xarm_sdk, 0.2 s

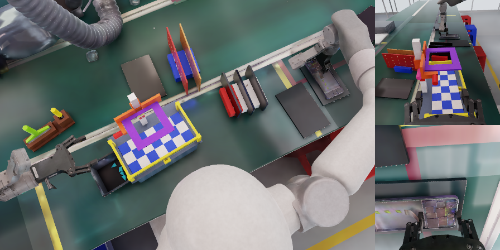R 375 -658 26, 0 -17 -98, 100 -2 0, 51. L 345 221 285, 11 -96 -26, -99 -11 1, 67. Camera 90 43 1037, 26 -12 -96, -42 -91 0
right.set_servo_cartesian([375.4, -657.6, 25.7, -180.0, 10.1, 89.1])
right.set_gripper_position(619)
left.set_servo_cartesian([344.6, 221.2, 285.4, 177.7, -74.9, -81.2])
left.set_gripper_position(805)

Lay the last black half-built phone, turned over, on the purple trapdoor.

right.set_servo_cartesian([372.7, -654.2, 37.0, -180.1, 10.0, 88.9])
right.set_gripper_position(125)
left.set_servo_cartesian([344.6, 221.1, 285.2, 177.7, -74.9, -81.2])
left.set_gripper_position(815)
